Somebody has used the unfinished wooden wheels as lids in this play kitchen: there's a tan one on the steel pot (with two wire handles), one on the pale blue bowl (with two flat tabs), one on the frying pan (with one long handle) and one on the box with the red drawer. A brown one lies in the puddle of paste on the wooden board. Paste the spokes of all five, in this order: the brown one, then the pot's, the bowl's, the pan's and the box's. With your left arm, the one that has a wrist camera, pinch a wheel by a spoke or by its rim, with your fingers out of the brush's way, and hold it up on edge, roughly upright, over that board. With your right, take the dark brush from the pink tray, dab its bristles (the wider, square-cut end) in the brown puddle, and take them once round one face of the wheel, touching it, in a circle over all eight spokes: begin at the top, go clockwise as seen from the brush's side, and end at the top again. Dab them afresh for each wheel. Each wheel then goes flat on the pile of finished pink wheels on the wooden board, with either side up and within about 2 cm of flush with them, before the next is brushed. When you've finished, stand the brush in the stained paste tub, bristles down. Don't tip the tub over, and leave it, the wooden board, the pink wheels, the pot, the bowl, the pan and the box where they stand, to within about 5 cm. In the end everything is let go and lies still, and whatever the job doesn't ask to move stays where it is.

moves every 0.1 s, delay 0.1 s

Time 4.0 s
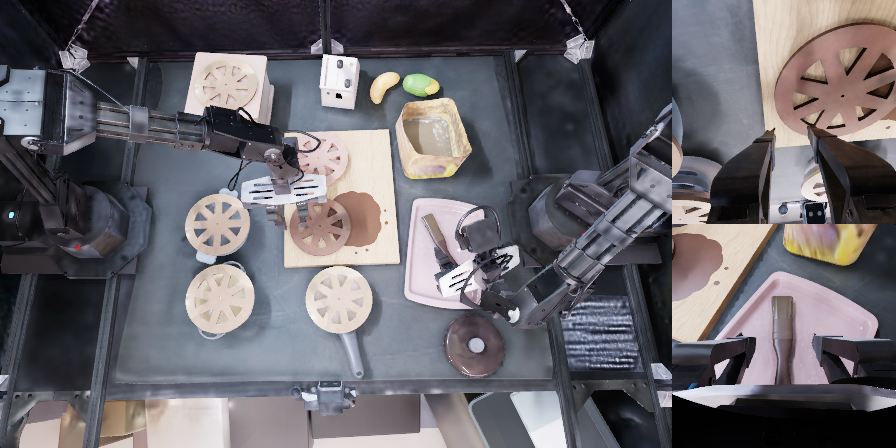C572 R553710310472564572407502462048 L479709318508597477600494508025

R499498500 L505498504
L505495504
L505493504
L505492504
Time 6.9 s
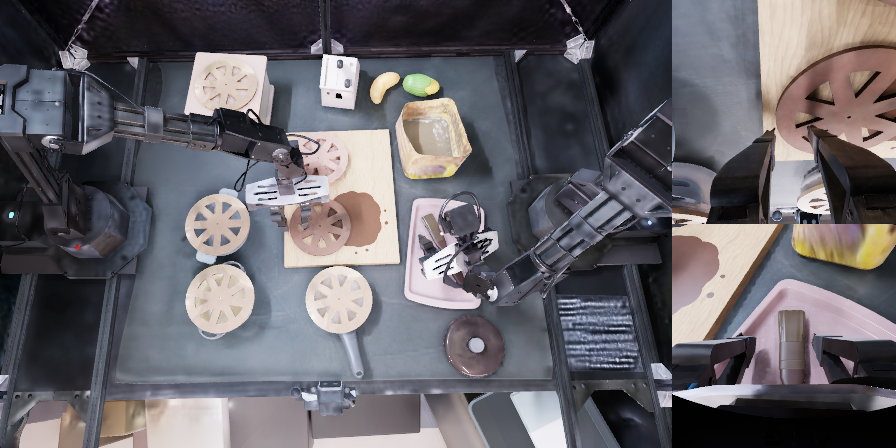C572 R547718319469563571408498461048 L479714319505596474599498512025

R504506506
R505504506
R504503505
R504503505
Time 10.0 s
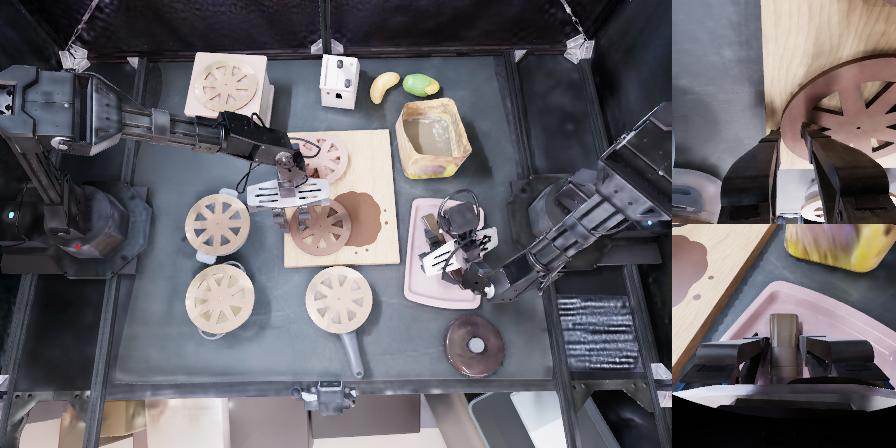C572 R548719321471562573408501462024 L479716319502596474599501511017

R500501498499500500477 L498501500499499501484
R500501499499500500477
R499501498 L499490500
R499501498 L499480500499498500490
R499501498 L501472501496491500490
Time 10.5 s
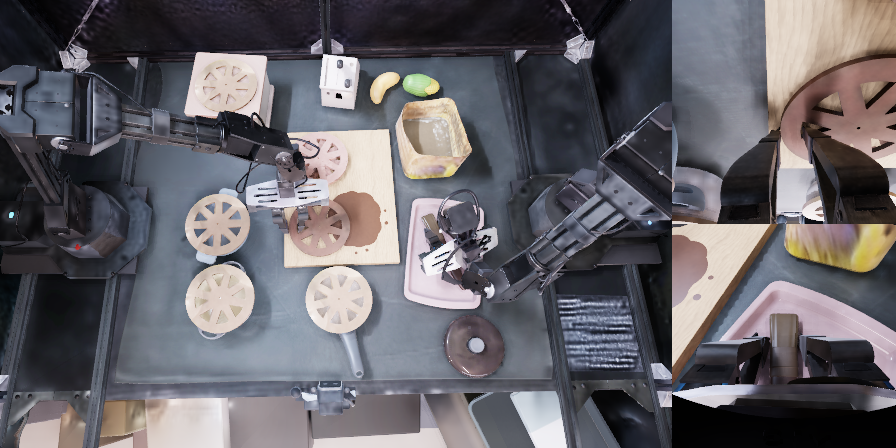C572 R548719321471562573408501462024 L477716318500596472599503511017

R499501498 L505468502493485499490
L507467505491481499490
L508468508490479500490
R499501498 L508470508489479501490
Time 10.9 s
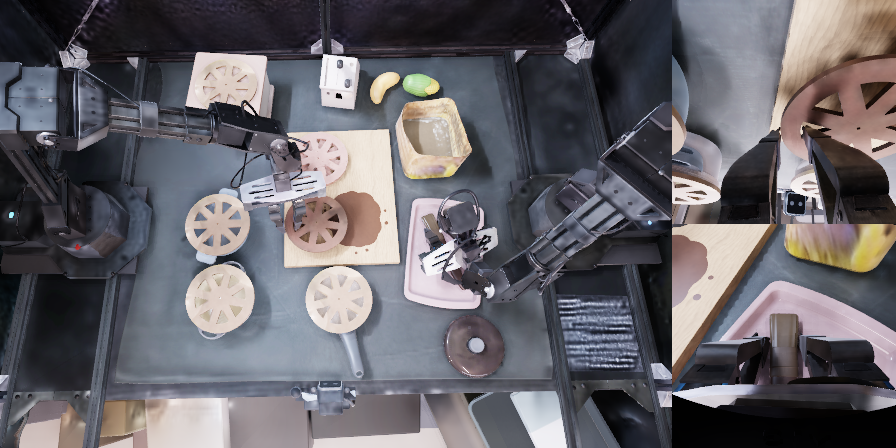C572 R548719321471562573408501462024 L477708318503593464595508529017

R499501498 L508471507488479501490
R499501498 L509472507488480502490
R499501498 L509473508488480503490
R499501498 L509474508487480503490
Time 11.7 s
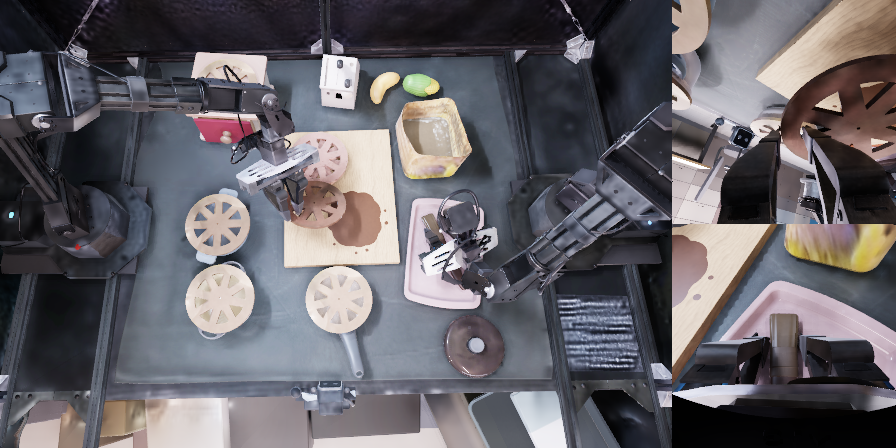C572 R548719321471562573408501462024 L480697320514579441571534562017

R499501498 L509477510486482505490
L510479510485482505490
R499501498 L509480510484483506490
R499501498 L509482511484483507490
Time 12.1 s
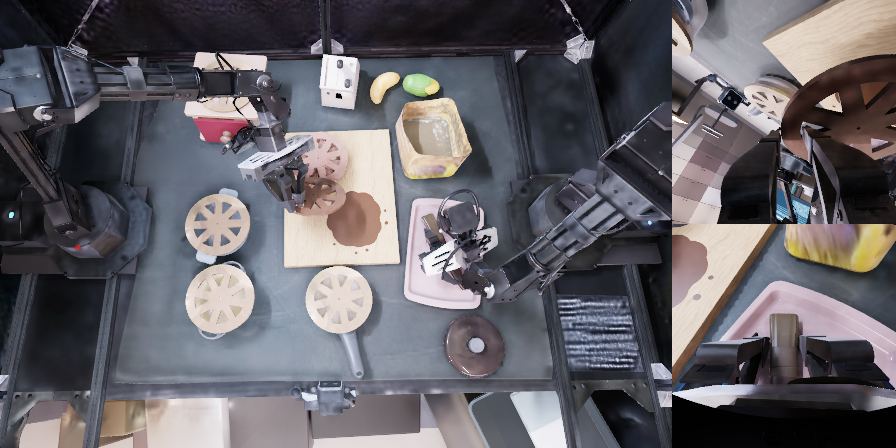C572 R548719321471562573408501462024 L482692322521569431555550567017

R499501498 L510482512483484507490
R499501498 L510482512483484507490
R499501498 L510482512482485507490
R499501498 L510482512482485507490
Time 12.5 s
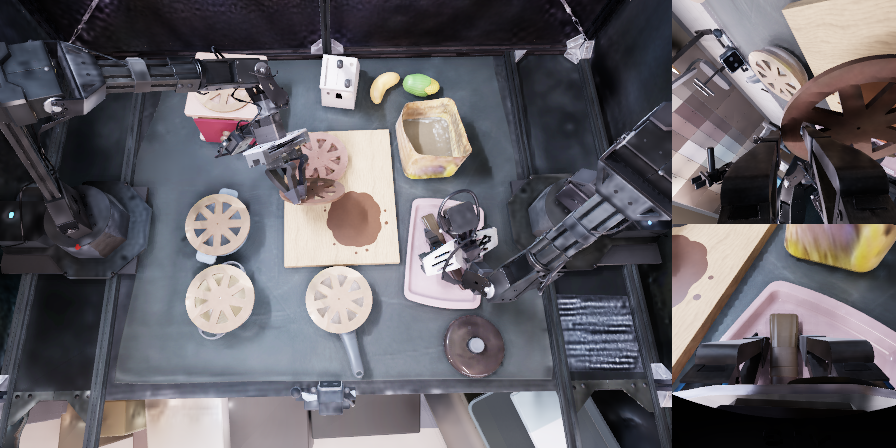C572 R548719321471562573408501462024 L484688324527557423537568563017

R499501498 L510482513482486507490
R499491499 L511483513481486507490
R498480498 L511482513481487507490
R492470498495502503490 L511482515481487507490
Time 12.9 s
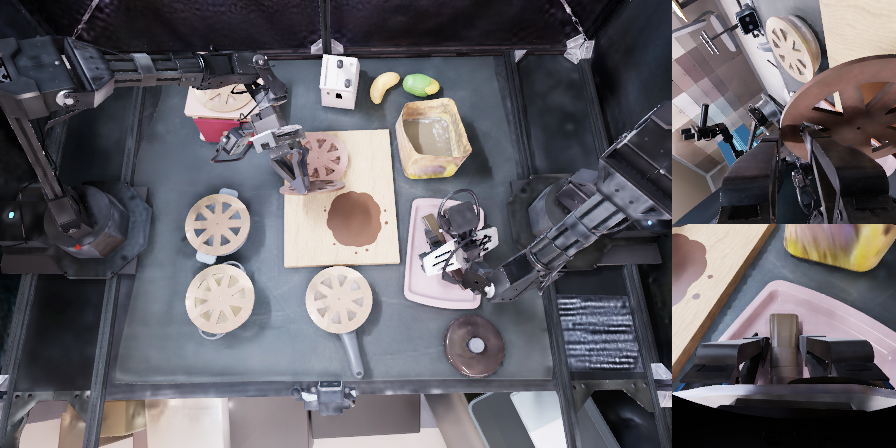C572 R549718321471563572408502462024 L486684327535543416521583551017

R486464497491505506490 L511481516480488507490
R474468496488508505490 L512482516481489506490
R464474495487509502490 L512482516482490505490
R465480496489508501490 L510485514486492503490
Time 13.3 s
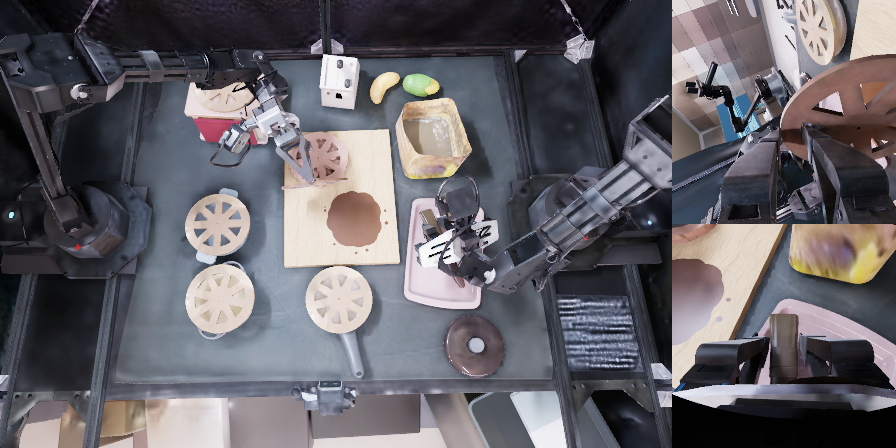C572 R543709320476571566405497469024 L489680330541527413508594533017

R463486495488505499490 L509485514486493503490
R459489494487503497490 L510483516485493504490
R457491495488503497490 L510483516486493503490
R456492495488501497490 L512482519485493502490
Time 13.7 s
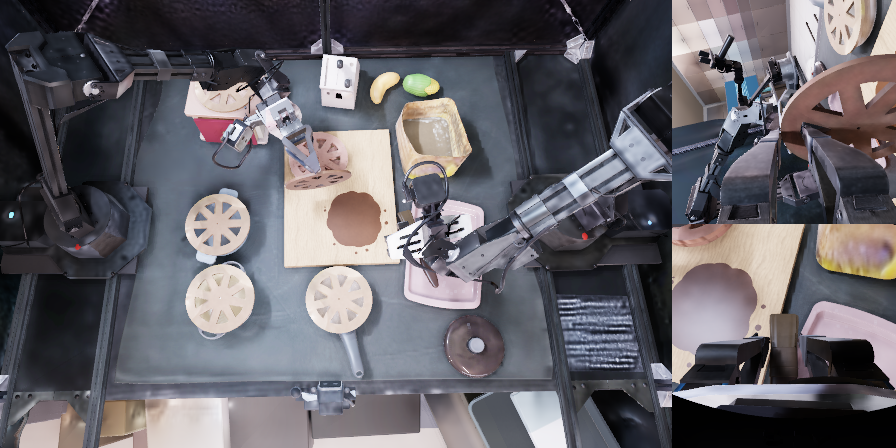C572 R531706319484581556403498475024 L492677333546515412502598518017

R457495494489499498490 L514481520485493502490
R459495494490498499490 L513481521486494501490
R468494495493499500490 L510484518490495500490
R476499496495499500490 L506487513494497499490
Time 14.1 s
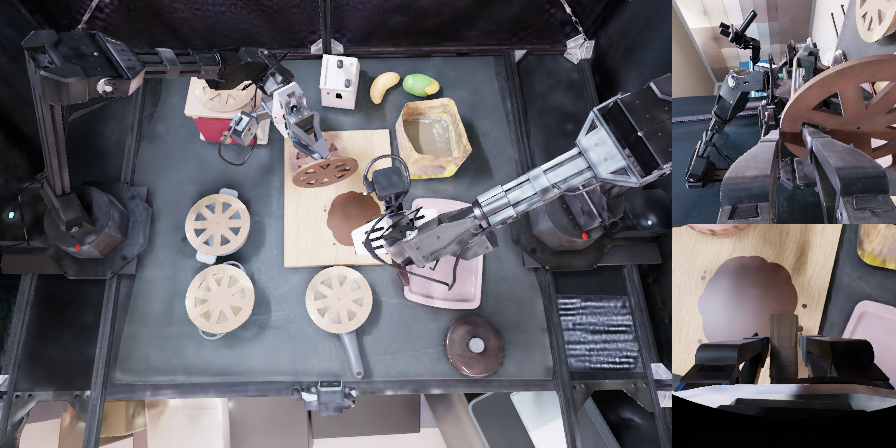C572 R519707318488588547403501474024 L496674337550503414499600503017

R481503496497498500490 L503490509497497499490
R483504496497498501490 L501491508498498499490
R484502497 L501492507
R485500498499499501490 L501493508
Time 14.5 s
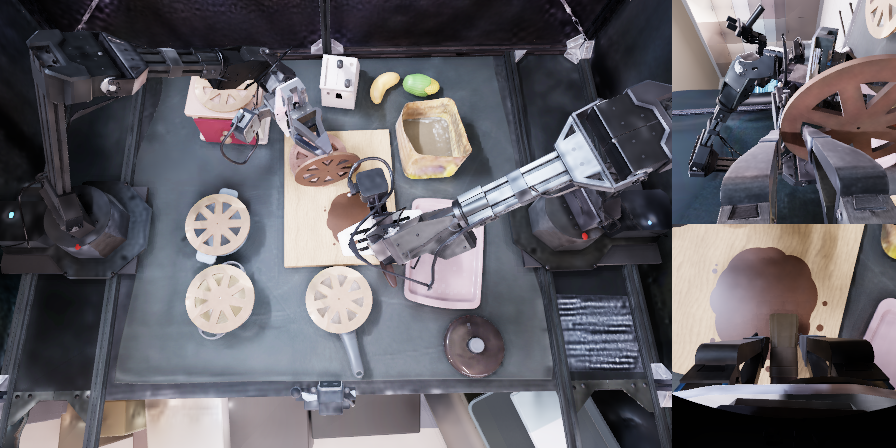C572 R515711317490589544404502473024 L496673337550502414499600501017

R487499497 L501492508
R487498498499499501490 L500494506
R488497498 L500495503
R487497498498499502490 L500496501
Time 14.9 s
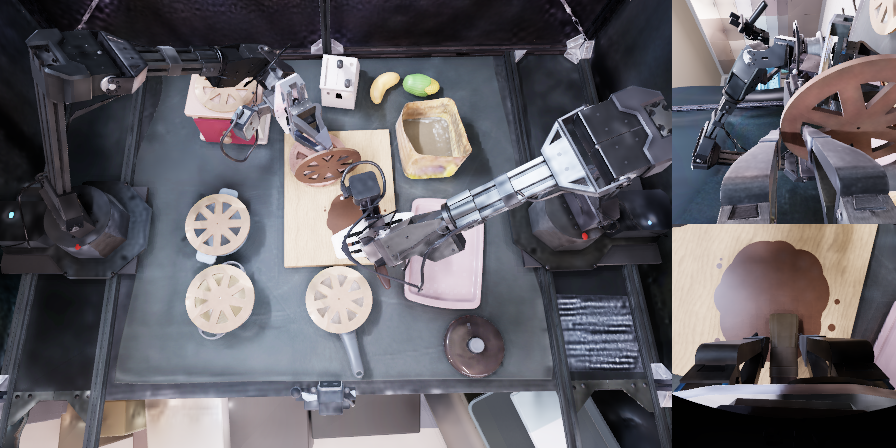C572 R514714317491590543404504473024 L496672339552500414499600500017

R489496498498498502490 L500498500
R490493498499498503490 L500498500
R492491498 L500498500
R492491498
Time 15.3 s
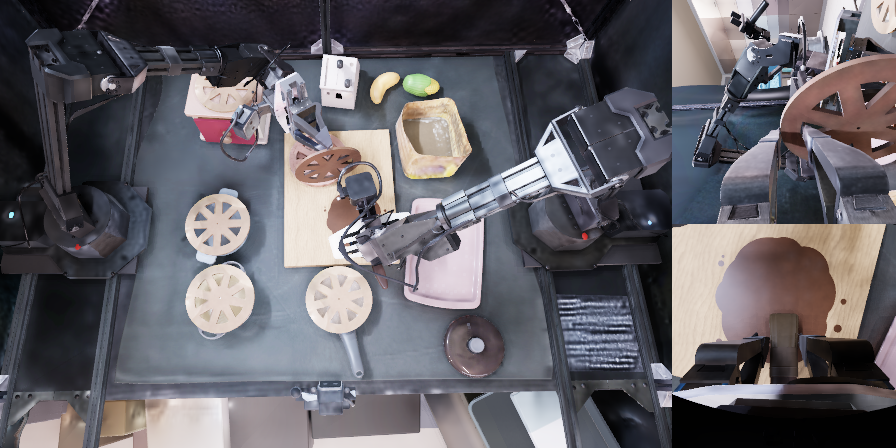C572 R513715316491590542404504472024 L496672339552500414499600500017

R492491498
R493491499
R493492498
R495493499
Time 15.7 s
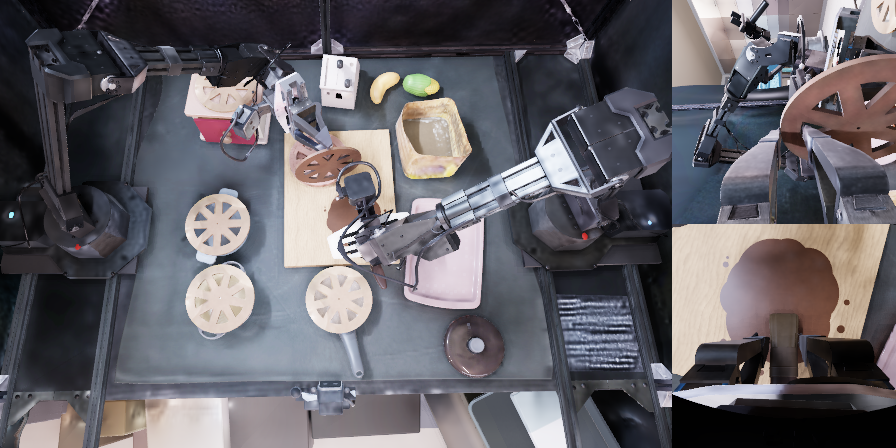C572 R511714316490590542404503472024 L496672339552500414499600500017

R497494499
R498495499
R499497499
hold
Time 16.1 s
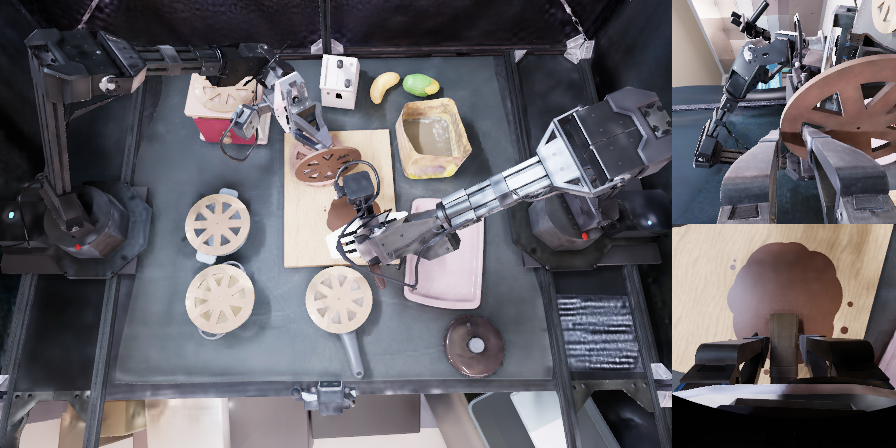C572 R511713316489590542404501472024 L496672339552500414499600500017

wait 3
R500502500
R500504499
R500505499
R501507499
R501508499
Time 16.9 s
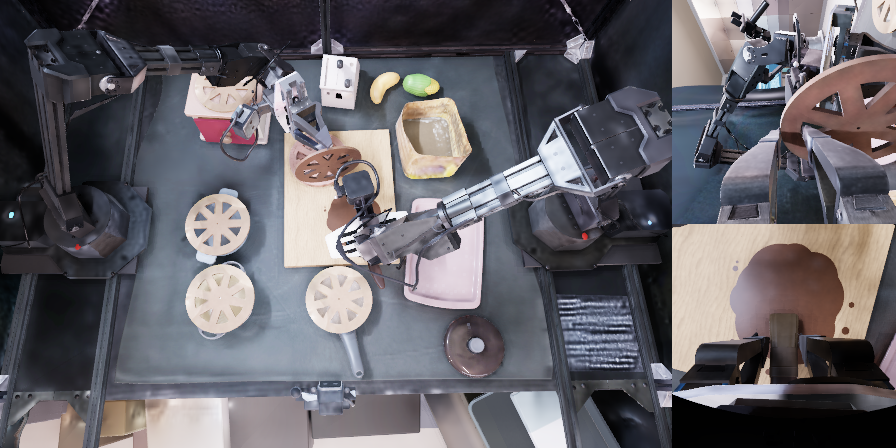C572 R510713316488590542404500471024 L496672339552500414499600500017

R502509500
R503510500
R504512500
R504513500
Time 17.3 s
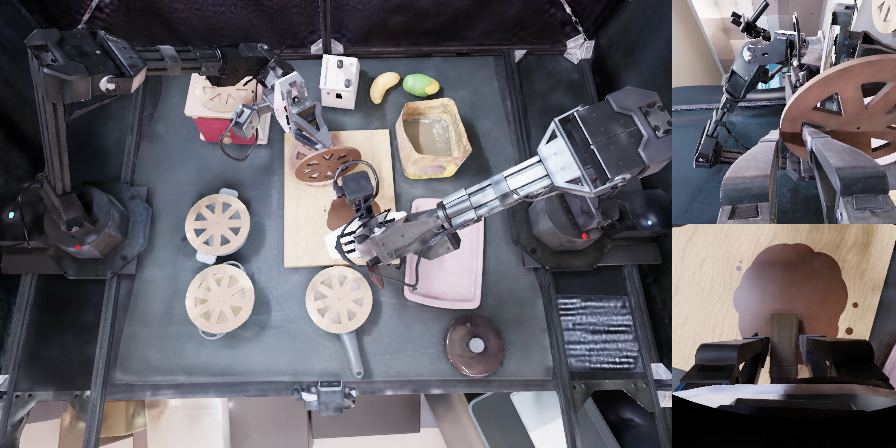C572 R509713316487590541404499471024 L496672339552500414499600500017

R504512500
R505513500500501497490
R506513500500501497490
R506513500
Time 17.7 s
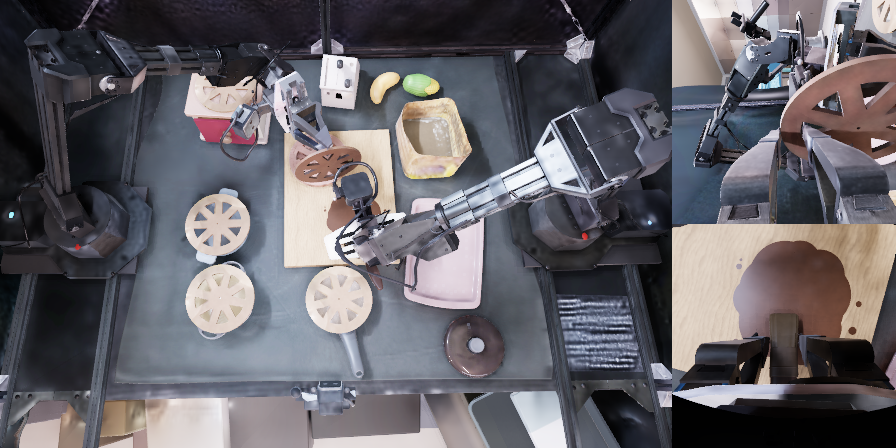C572 R509714316487590541404500471024 L496672339552500414499600500017

R505513500
R505513501
R500500500500500500490
hold
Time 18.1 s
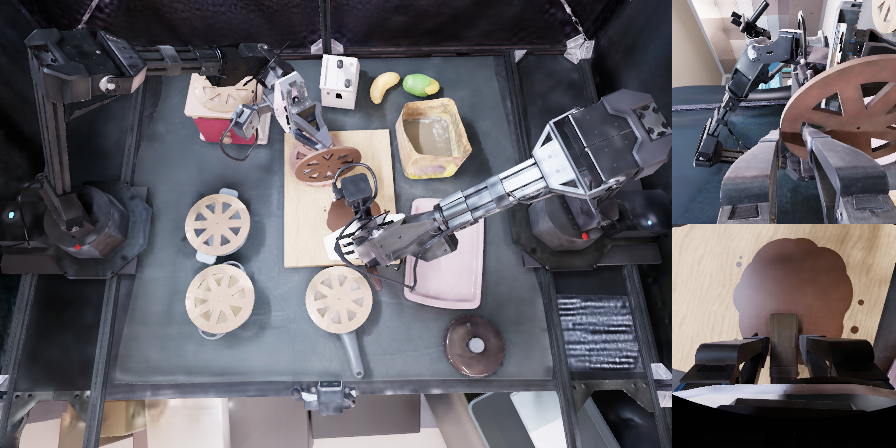C572 R509715315487590541404499471024 L496672339552500414499600500017

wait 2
R498479501505498502490
R495458503511495504490
R490444503516493506490
R487444503520493506490
R485445506522496506490
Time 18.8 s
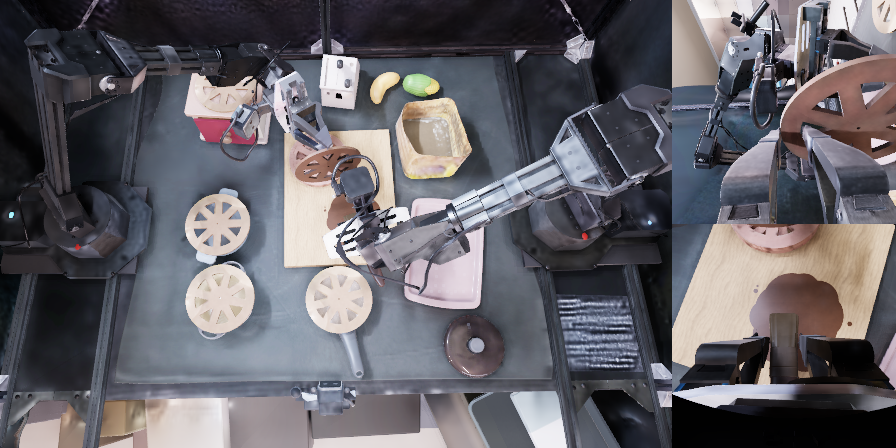C572 R506699317479581554406499465024 L496672339552500414499600500017

R484445508523498506490
R483446518519501507490
R483449527515504507490
R489467521509504505490
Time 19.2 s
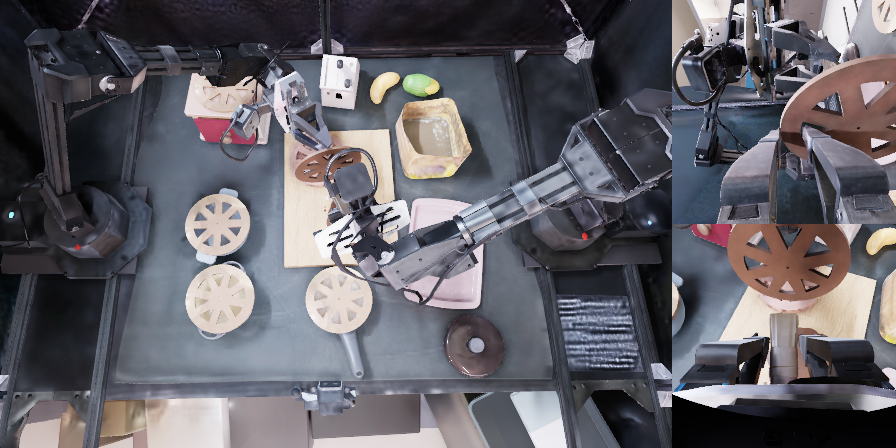C572 R501681322473565571407500464024 L496672339552500414499600500017

R495484513504503502490
R498494505
R498497502
R499499502
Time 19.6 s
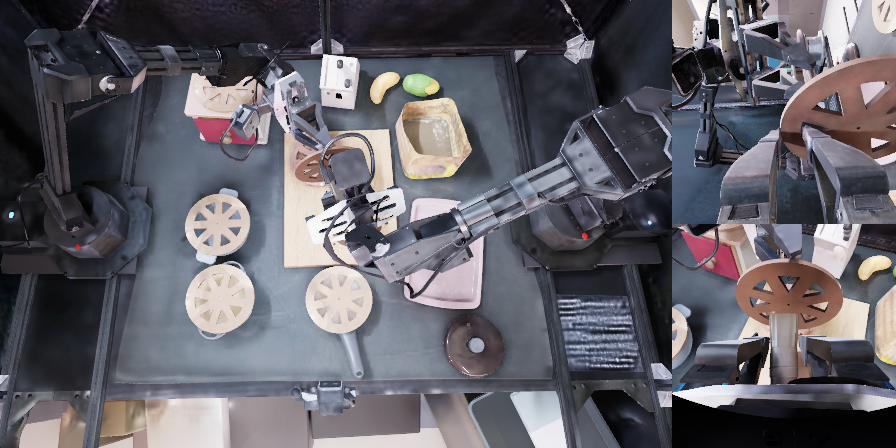C572 R500677324473562574406500466024 L496672339552500414499600500017

R499499502
R499500502
hold
hold
hold
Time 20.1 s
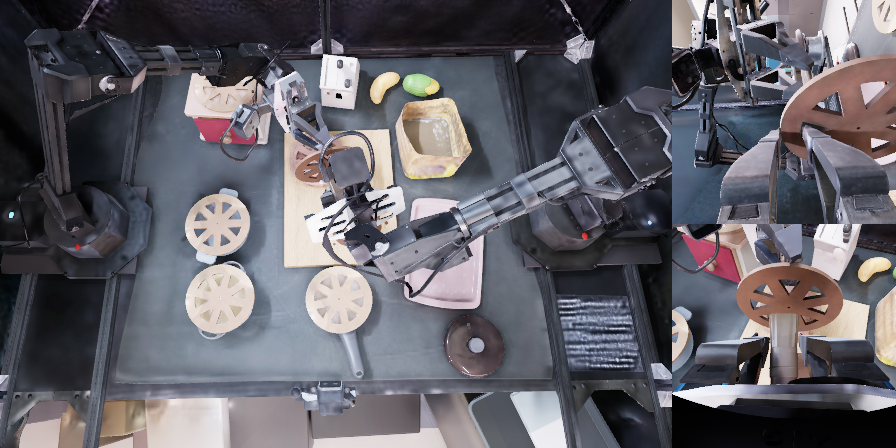C572 R499676325473562574406499466024 L496672339552500414499600500017

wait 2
R499501503
R499501506499499499490
R499501506
R500501506498500499490
R500500507497500499490
R500499506
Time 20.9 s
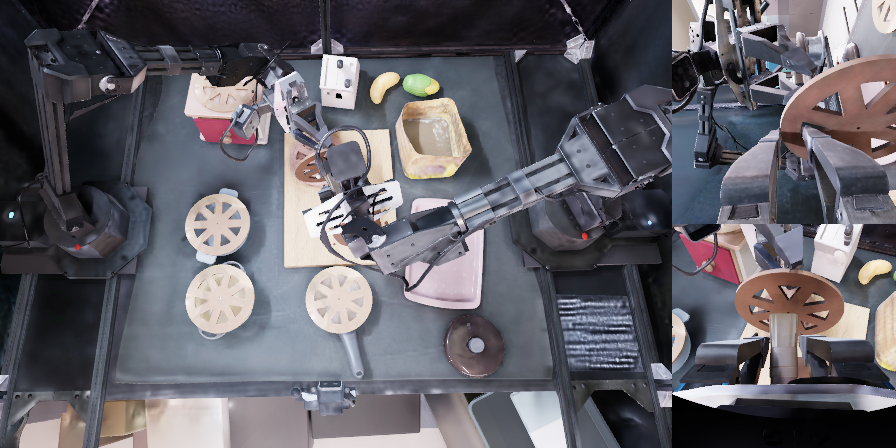C572 R499677328474563573406501466024 L496672339552500414499600500017

R499498506
R499497506499502501490
R499496504
R498498505499502501490
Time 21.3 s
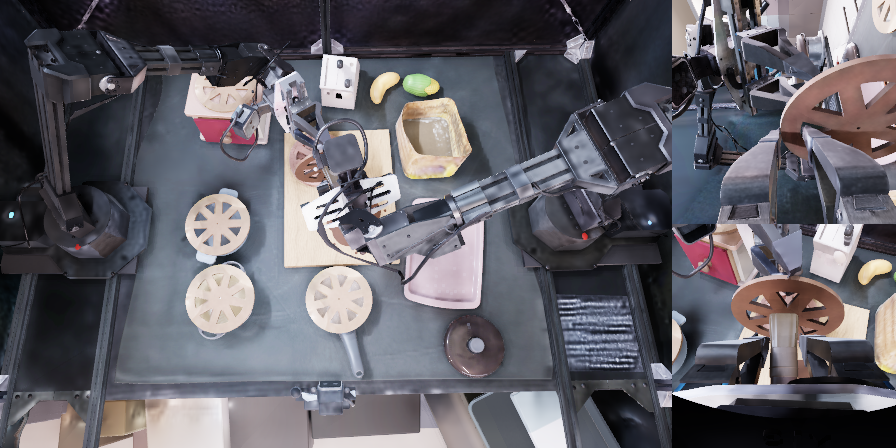C572 R498677330475564573406501467024 L496672339552500414499600500017

R498499506
R498500506499502501490
R498501506
R497502505499502501490
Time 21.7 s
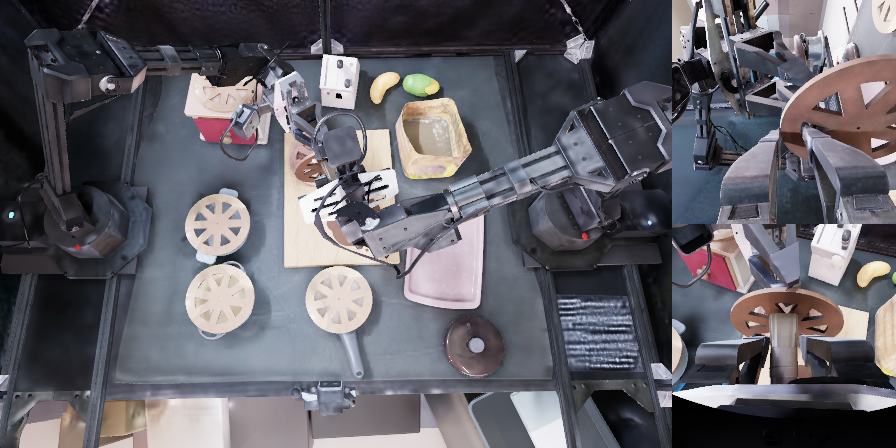C572 R497676332476564573405500469024 L496672339552500414499600500017

R498501504
R499501503
R499501502
R499501502
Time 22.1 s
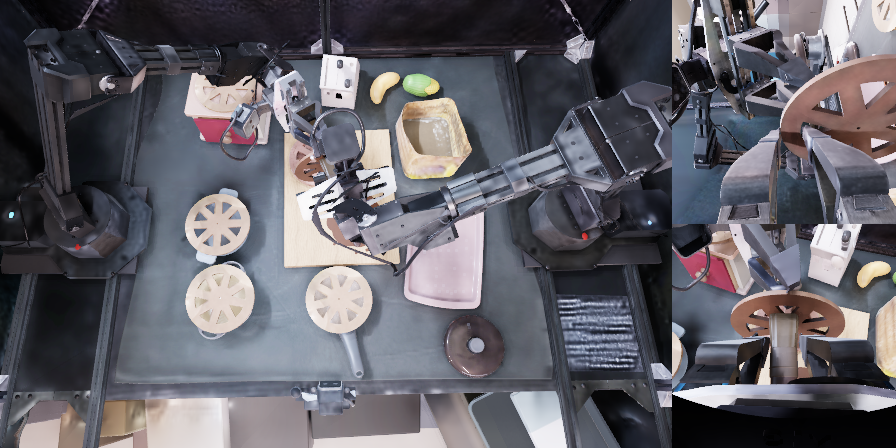C572 R497676333476564573405499470024 L496672340552500415499600500017

R500502502
R500501502
hold
R500501502
R500501502
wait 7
R501500498
R502500495500499499490
R502500496
R502500496
R501500496
R501500497
R500500499
R500499500500500500490
hold
hold
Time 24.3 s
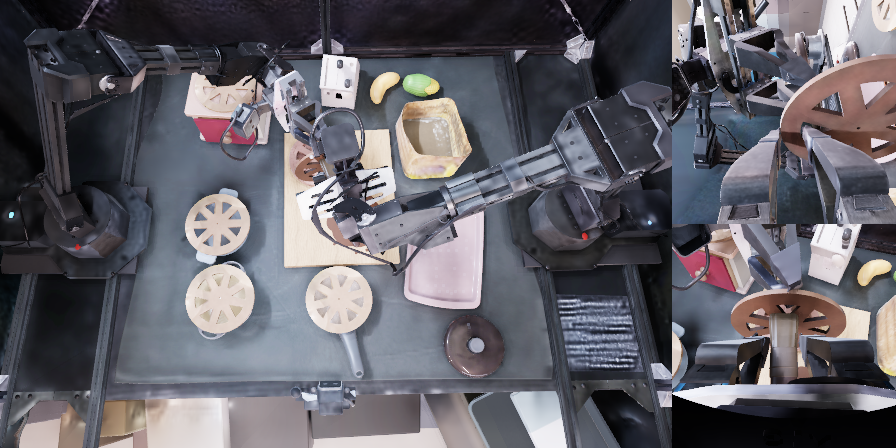C572 R497676333477564573405499470024 L496672340552500415499600500017

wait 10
R501500497500499500490
R502500495
R501500495
R501500495501498500490
R501500497
R500500498
R500500499500500500490
